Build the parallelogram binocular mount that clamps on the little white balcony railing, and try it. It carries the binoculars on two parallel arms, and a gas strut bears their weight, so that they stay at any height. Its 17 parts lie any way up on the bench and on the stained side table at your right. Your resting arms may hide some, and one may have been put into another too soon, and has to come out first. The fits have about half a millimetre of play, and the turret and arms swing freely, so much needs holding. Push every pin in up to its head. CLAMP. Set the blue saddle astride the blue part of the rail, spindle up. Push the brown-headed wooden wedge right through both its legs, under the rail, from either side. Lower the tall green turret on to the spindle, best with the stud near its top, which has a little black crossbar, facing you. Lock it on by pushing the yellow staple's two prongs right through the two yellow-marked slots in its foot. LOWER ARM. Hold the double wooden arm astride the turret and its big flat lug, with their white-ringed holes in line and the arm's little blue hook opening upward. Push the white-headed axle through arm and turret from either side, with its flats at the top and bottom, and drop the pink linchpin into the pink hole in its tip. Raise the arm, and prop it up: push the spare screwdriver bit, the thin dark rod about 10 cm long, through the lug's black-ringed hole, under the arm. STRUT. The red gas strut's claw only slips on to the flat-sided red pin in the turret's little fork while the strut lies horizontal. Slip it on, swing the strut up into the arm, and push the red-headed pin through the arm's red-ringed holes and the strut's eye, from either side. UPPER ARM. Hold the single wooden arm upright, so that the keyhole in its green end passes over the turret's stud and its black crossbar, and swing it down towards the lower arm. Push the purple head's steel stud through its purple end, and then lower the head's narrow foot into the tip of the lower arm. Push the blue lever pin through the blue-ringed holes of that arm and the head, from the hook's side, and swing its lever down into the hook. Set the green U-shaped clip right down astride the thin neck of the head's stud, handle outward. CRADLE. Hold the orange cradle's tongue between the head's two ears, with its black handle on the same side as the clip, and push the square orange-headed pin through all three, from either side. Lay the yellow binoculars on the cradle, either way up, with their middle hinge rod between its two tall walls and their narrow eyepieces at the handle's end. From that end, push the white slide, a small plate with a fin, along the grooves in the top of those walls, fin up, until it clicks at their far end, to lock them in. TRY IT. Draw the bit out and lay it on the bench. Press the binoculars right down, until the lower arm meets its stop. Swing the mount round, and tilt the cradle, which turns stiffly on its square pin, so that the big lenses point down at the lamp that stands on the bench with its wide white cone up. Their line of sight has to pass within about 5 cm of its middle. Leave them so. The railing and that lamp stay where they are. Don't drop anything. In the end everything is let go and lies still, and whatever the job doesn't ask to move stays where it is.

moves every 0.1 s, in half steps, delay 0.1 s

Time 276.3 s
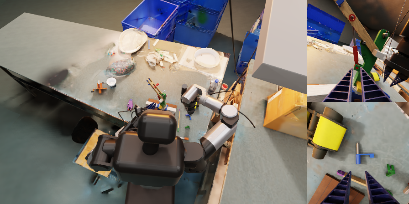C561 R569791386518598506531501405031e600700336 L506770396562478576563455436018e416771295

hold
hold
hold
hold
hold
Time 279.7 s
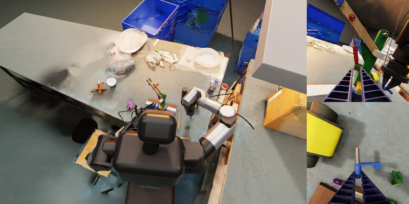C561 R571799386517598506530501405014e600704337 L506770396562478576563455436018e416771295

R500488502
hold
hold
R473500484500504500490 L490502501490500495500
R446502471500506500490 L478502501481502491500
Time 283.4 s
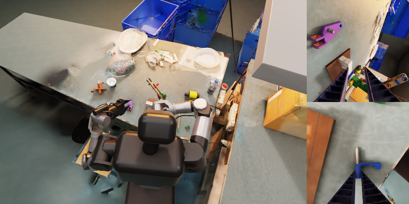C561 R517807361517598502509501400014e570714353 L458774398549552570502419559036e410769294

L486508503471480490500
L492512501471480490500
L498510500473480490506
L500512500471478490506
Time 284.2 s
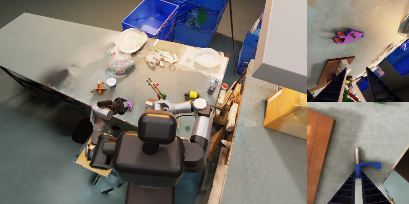C561 R517807361517598502509501400014e570714353 L454779398537574557466454582043e412768308

L502512500476474494500e488484535
L504512500476474494500e478480534
L500514500476472496500
L500514500476472498500
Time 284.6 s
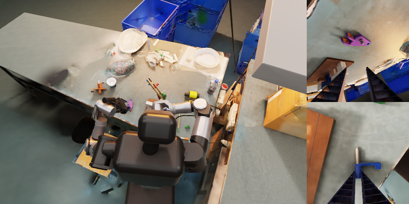C561 R517807361517598502509501400014e570714353 L454782398530582549447472580043e411766316

L504514500478472497500e494482536
L504514500478470495500e488478535
L500514498478470497500
L500514498478470499500
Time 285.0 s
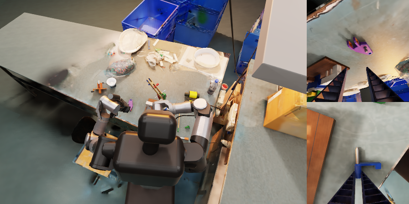C561 R517807361517598502509501400014e570714353 L454785397522589540429487569043e411763323

L504512500480470499500e490474537
L502512500480468501500e472460538
L498514500482468503500
L500514500482470503500
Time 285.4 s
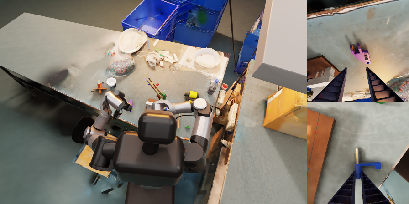C561 R517807361517598502509501400014e570714353 L454788397514594530414496551043e410757331

L500514498480468503500e485456539
L498512498482466503500e487454541
L498508502490482503500
hold
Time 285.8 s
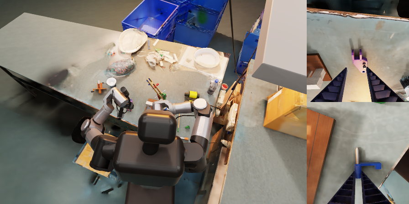C561 R517807361517598502509501400014e570714353 L453791396506598520405500530043e408750337

hold
hold
hold
R500500500500502500519
R500500500500502500519
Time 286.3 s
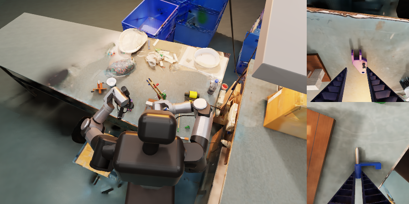C561 R517807361517598502509501400015e570714353 L453791397506598519404500529043e408750338

R500500500500500500514
hold
hold
hold
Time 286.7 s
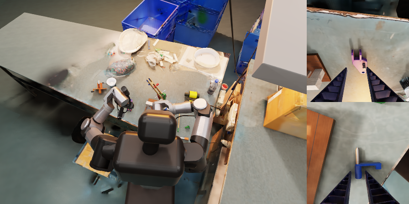C561 R517807361517598502509501400031e570714353 L454791397506598519404500529043e408749338

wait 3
R494466498
R488434497
R498432506502488500500
R514450505502478498500
R530472504504472498500
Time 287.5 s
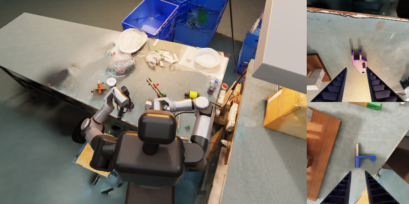C561 R516797360517598503515500401031e570709353 L454791397506598519404500529043e408749338

R536488506504464498500
R540496503502464498500
R538496503502466498500
R538496503502464498500
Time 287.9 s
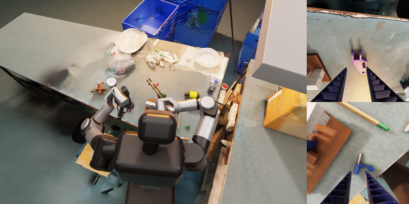C561 R523794361517598509540502408031e576705351 L454791397506598519404500529043e408749338

R538498502500464498500
R540498501500466498500
R540498501502466498500
R538498502502464498500
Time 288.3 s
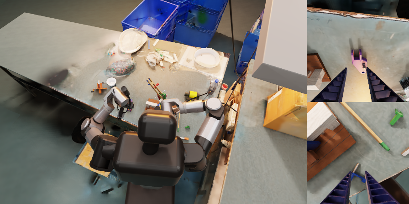C561 R531793362516598515563502422031e584702348 L454791397506598519404500529043e408749338

R538498500502464498500
R538496502502466498500
R538498502500466498500
R538498502502466498500
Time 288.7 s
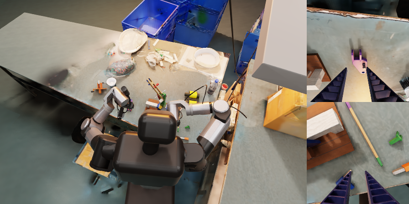C561 R538792363512597520582502442031e592700343 L454791397506598519404500529043e408749338

R540498501502466498500
R536498500500468498500
R530498500500474498500
R524498498502480500500
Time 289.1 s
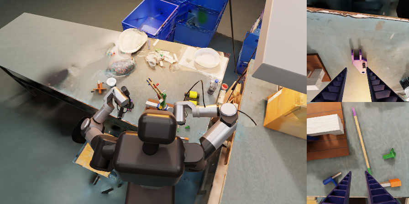C561 R546792364508597523594501465031e599697337 L454791397506598519404500529043e408749338

R514500499502490500500
R512500499500490500500
R514500499500486500500
R518500499500488498500
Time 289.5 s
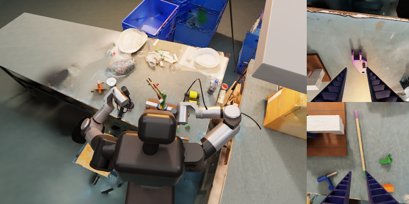C561 R549791364506597525597501475031e602696333 L454791397506598519404500529043e408749338

R516500499500488498500
R516498501500486500500
R512498499500492500500
R506500498
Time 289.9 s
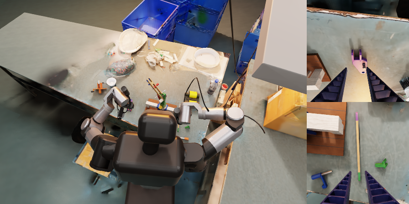C561 R552791365504597526599500484031e605695330 L454791397506598519404500529043e408749338

hold
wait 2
R502526502500500500493
R500546506500500500493
R500548504
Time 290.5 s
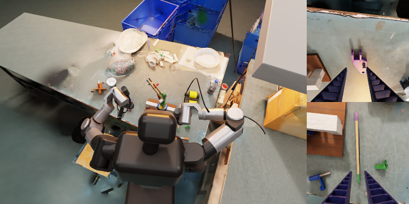C561 R552794365504596526599500485027e605697330 L454791397506598519404500529043e408749338

R502534504
R502528506
R500524506
R500520506
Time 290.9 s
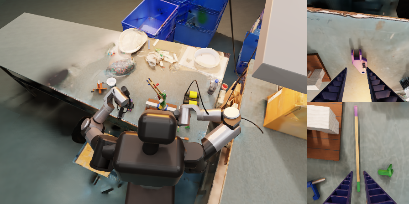C561 R552801366504597526599500485025e604701332 L454791397506598519404500529043e408749338

R500518504
R500516504
R500510504
R500508504
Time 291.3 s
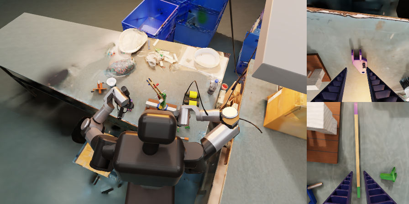C561 R552805367504597526599500485025e603703333 L454791397506598519404500529043e408749338

R500512504
R500512504
R500506502
hold
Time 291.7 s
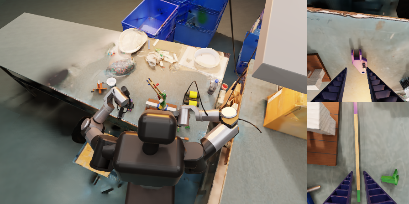C561 R552806367504597526599500485025e603704334 L454791397506598519404500529043e408749338

hold
hold
R500502502500500500475
R500502502500500500475
R500500500500500500488
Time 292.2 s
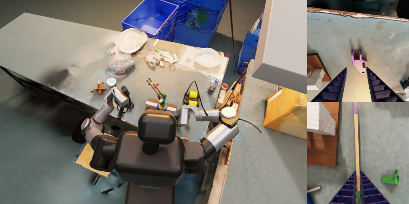C561 R552807367504597526599500485009e603704334 L454791397506598519404500529043e408749338

R500500500500500500495
R500500500500500500495
R500500500500500500495
R500478500
R500456500
R500442506
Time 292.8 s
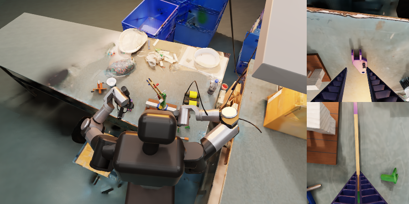C561 R552804367504597525599500484006e603703333 L454791397506598519404500529043e408749338

R500442504
R500464504
R500486504
hold
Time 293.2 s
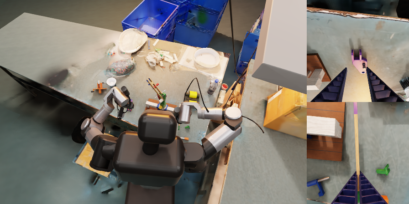C561 R552796367504597525599500485006e604698331 L454791397506598519404500529043e408750338

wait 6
L502524504
L503544508
L502550502
L500536502e480486497
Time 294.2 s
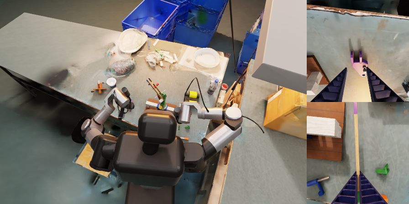C561 R552795367504597526599500485006e604698331 L454796398506598520404500530043e408750337

L502530502e474476502
L498524504
L502520500
L500516502
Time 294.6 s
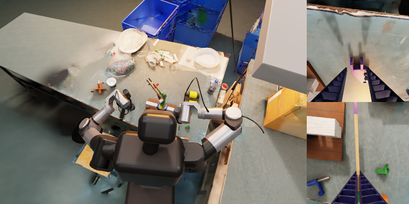C561 R552795367504597526599500485006e604698331 L454802399506598519404500530043e405748337

L500518500e488488501
L500512500e484482503
L498510502
L502512502
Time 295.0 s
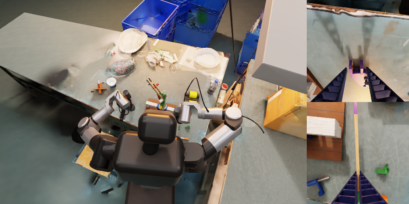C561 R552795367504597526599500485006e604698331 L454805399506598519404500530043e404747338

L500512502
L500508500
L500504498e494494500
L502502498e494494500
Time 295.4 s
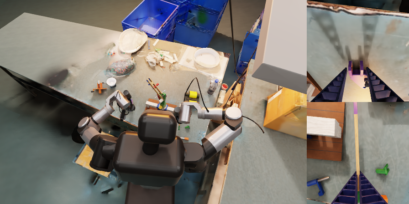C561 R552795367504597526599500485006e604698331 L454806400506598519404500530043e404747338

L500500500
hold
L500500500500500500460
L500500498500500500460
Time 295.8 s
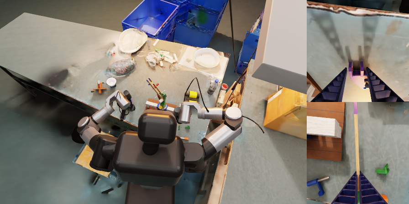C561 R552795367504597526599500485006e604698331 L454806400506598519404500530036e403746338

L500502498500500500472
L500502500500500500474
L500500500500500500474
L500500498500500500474
L500478498
L500456500
L500440506
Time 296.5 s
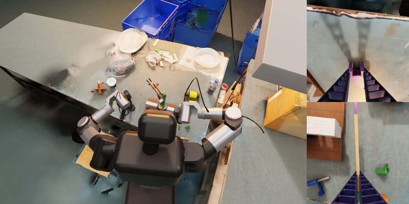C561 R552795367504597526599500485006e604698331 L454804399506598518404500529028e403745338

L500440506
L500464504e491472513
L502486504e490482507
hold
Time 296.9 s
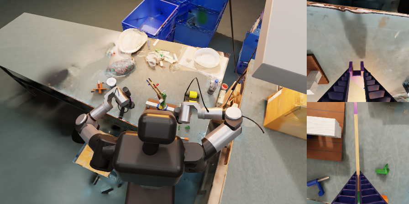C561 R552795367504597526599500485006e604697331 L454795399506598519404500529028e402741341

L502498502
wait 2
R502478506511490507495
R505454512521482515495
R505446514525480518495
